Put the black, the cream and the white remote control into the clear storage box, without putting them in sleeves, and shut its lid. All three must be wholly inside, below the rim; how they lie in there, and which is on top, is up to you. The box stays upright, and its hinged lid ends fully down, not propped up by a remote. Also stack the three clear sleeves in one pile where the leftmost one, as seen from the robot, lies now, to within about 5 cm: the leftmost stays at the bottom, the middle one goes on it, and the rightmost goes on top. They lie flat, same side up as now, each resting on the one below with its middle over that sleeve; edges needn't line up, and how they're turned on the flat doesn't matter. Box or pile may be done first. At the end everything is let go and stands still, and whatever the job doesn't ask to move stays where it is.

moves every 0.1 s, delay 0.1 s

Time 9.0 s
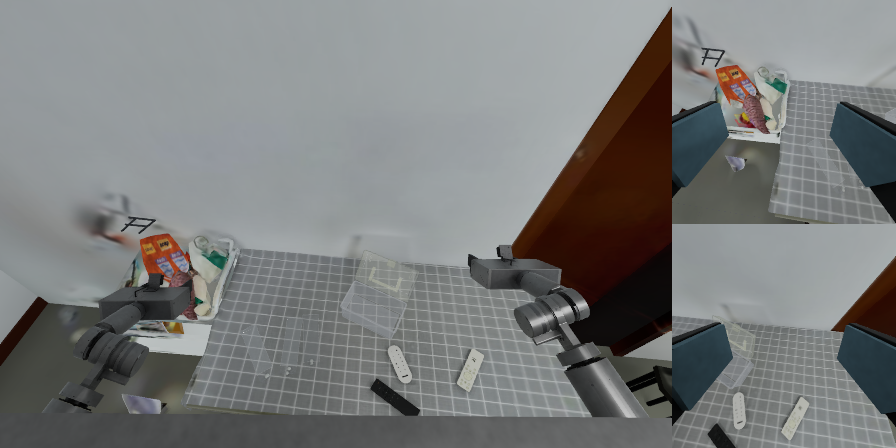C548 R596668369499565576600500501082e603634252 L394680358497565576600502502082e393637240 E500548

B519500503
B519500502
B519500502
B519500502
B519500503
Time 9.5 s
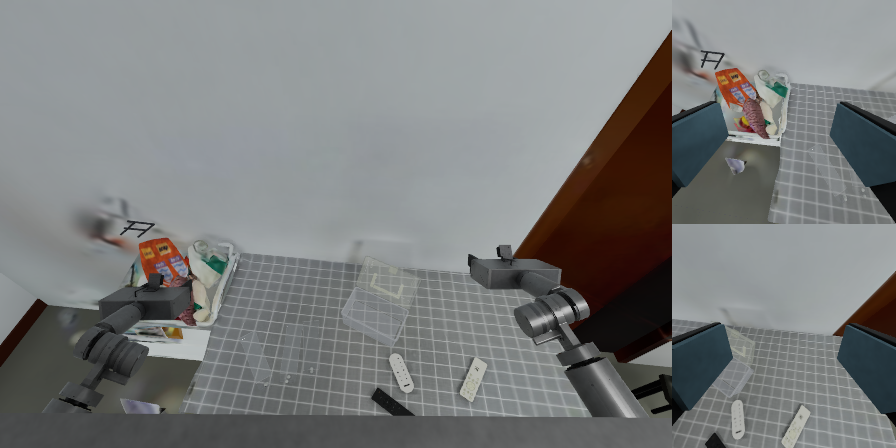C549 R596670372500565576600500500082e601636254 L394682363498565576600502501082e391639244 E500548

B519500503
B519500503
B519500503
B519500502
B519500502
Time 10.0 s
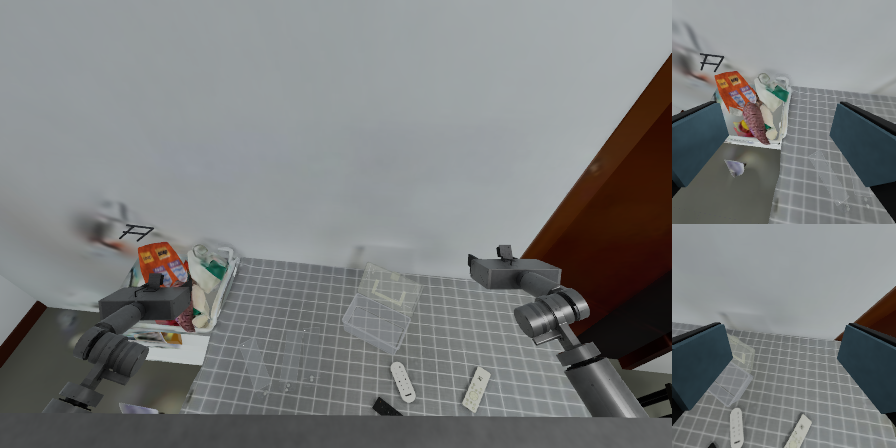C549 R599668372498565576600500502082e607634254 L397681359496565576600502503082e397637240 E500548

B519500503
B519500503
B519500503
B519500503
B519500502
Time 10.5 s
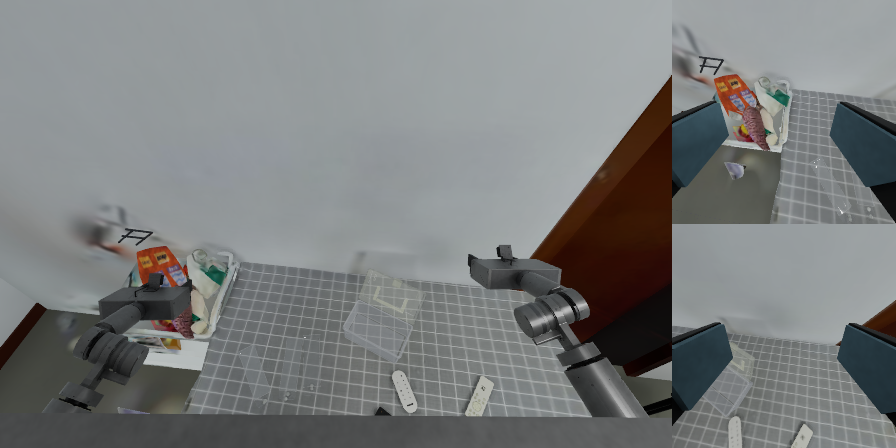C548 R595668368499565576600500501082e601634251 L393681357497565576600502502082e391637239 E500548

B519500502
B519500502
B519500503
B519501503
B519501503
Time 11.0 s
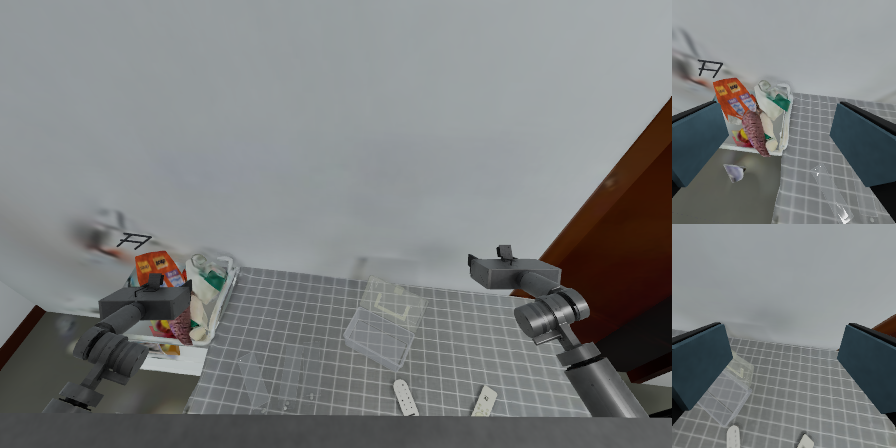C549 R595669367498565576600500502082e603635249 L393682354497565576600502503082e393638235 E500548

B519500503
B515500502
B510500501
hold
hold
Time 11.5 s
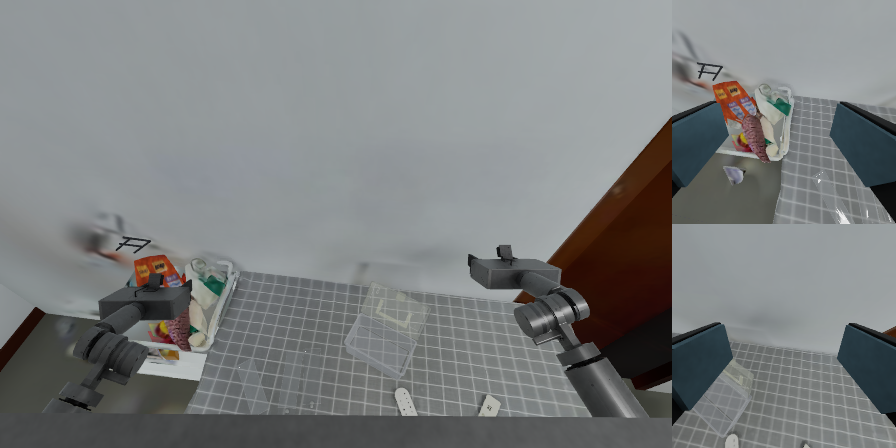C548 R597669370499565576600500501082e604635252 L396681358497565576600502502082e395637239 E500548

hold
hold
L504503500e501500501
L514511502498500498500e504501506
L527520503495501495500e508501512
L540527504493502493500e512500517
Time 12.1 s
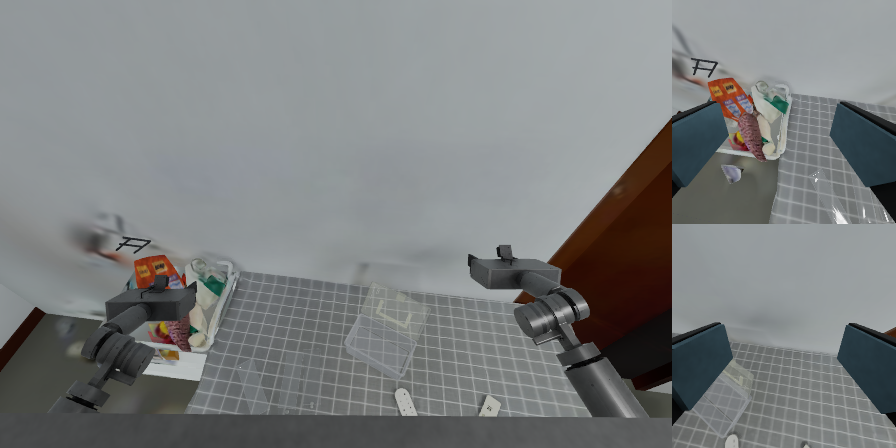C548 R597669370499565576600500501082e604635252 L401686358499567574600499502082e397637242 E500548

L551533503491502493500e515500522
L559536501490503493500e518499525
L565535500490503494500e521497528
L567533497489503495500e523495530
L566530494489504497500e524492531
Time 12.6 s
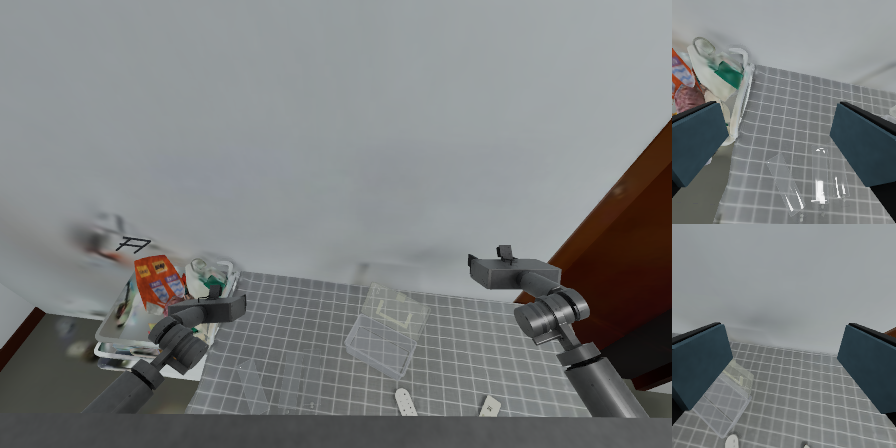C548 R597669369499565576600500501082e604635252 L434706357512580558599487499082e407636255 E500548

L562526492490504499500e524490532
L554521492491504501500e524488531
L545517493493504503500e524486530
L535512494495503504500e523484527
L525509496496502506500e522484525
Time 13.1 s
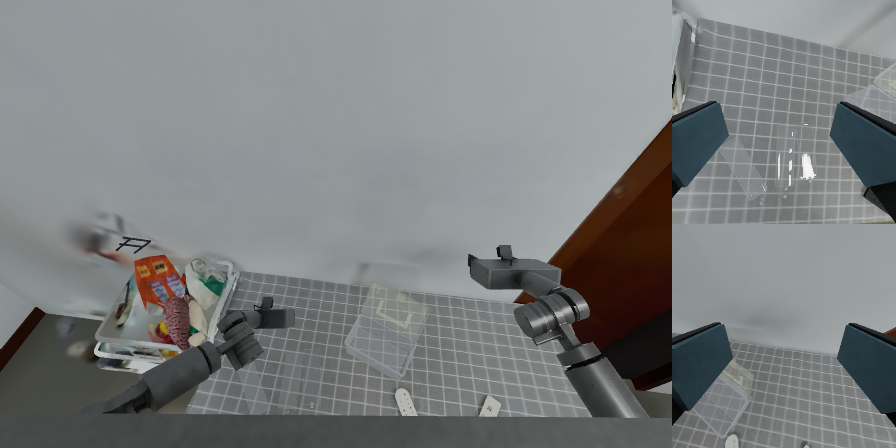C548 R597669369499565576600500501082e604635252 L459718352513589545599488495082e418630270 E500548

L517505499497502507500e521483523
L509502501498501506500e517485518
L505500503499500505500e514487514
L502499503500501505500e510490510
L501499503e505495505
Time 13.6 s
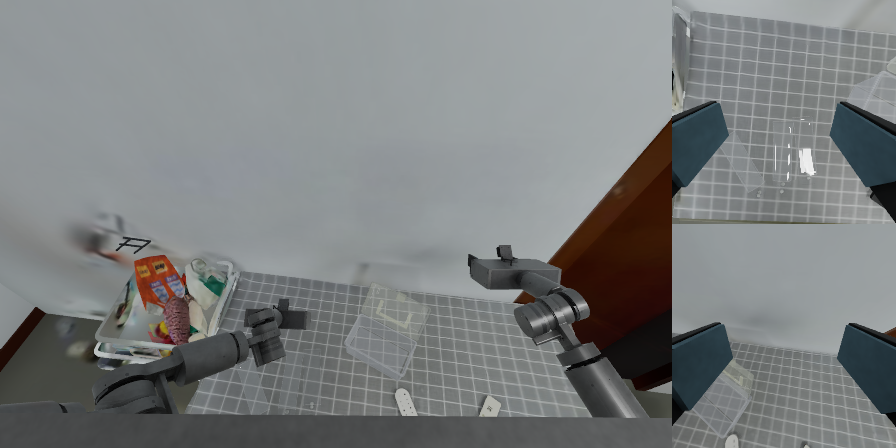C548 R597669369499565576600500501082e604635252 L466720352503591540600499494082e428622280 E500548

Le501499502
hold
hold
hold
hold
L500506500499500500478
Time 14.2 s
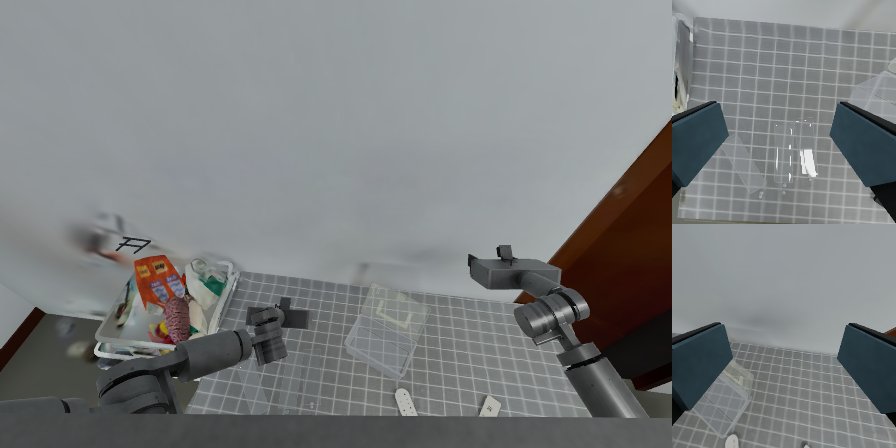C548 R597669369499565576600500501082e604635252 L466720353503591541600500493082e430621282 E500548

L500512500499500500478
L501512500498500500491
L501512501
L502514501499500500500
L500516499498500501500
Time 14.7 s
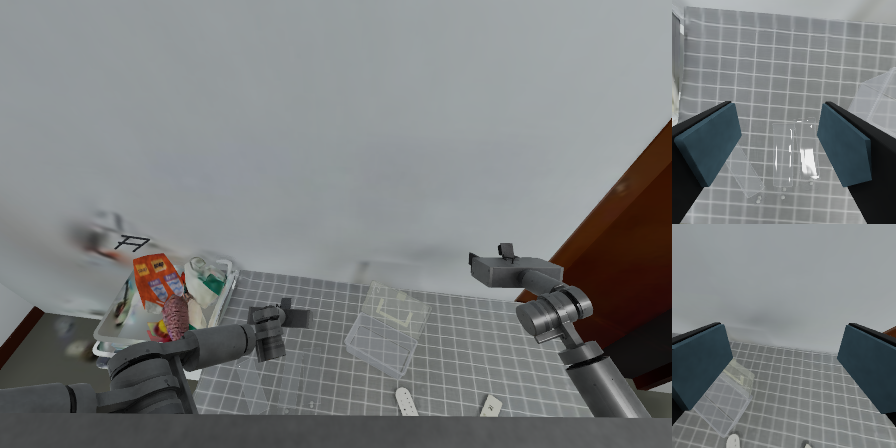C549 R595667368499565576600501500082e602636251 L464724351503593538600500493061e431617285 E500548

L501515500498500500500
R500496500 L501514501498500500500e502511506
R499495500 L501514501
R500494500 L501514501499501500500
R500494499 L501515500498500500500
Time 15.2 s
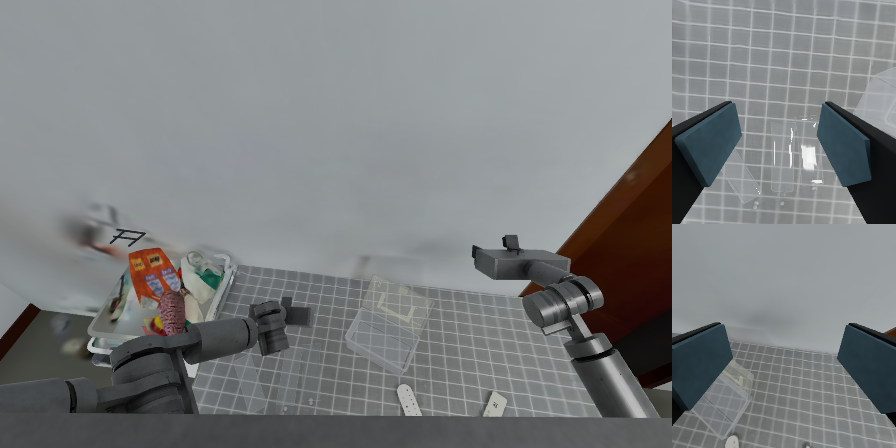C548 R597659369499565576600501501082e604634254 L467721352502594535600500493061e433615287 E500548

R500493500 L501515501498500500500
R499494500 L501516500498501500500
R500494499 L501515500
R500493499 L501515501498500500500
R500492500 L500514500
